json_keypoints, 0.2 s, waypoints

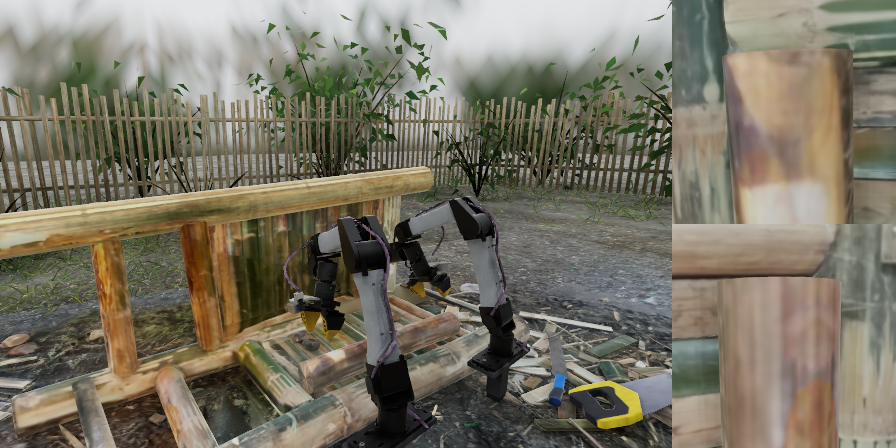R 267 -267 255, -34 -29 -90, -94 10 32, 94. L 309 188 256, -17 32 -93, 97 -11 -22, 94. Camera -466 773 781, 75 -62 -22, -64 -77 0
{"right": {"points": [307.2, -232.9, 362.8, 320.4, -272.9, 236.8, 213.2, -261.9, 273.5]}, "left": {"points": [330.2, 149.6, 367.7, 364.6, 182.4, 243.7, 254.2, 194.5, 268.5]}}

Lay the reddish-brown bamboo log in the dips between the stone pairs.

{"right": {"points": [293.8, -234.2, 314.3, 307.4, -273.7, 188.1, 199.9, -263.3, 224.9]}, "left": {"points": [318.3, 152.5, 321.1, 352.7, 184.9, 196.9, 241.8, 197.2, 222.0]}}
